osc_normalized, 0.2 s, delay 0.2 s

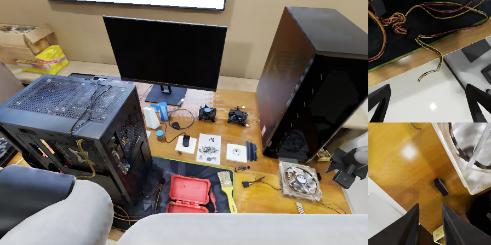R 410 -501 63, 9 5 -99, 69 72 10, 27. L 184 398 92, 42 -29 -86, -57 -82 0, 88. Base. Camera 64 57 689, 70 0 -72, 1 -100 0

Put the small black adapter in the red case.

[0.000, -0.001, -0.010, 0.006, -0.016, 0.212, 0.41, 0.000, 0.000, 0.000, 0.000, 0.000, 0.000, -1.00, 0.000, 0.000, 0.000]
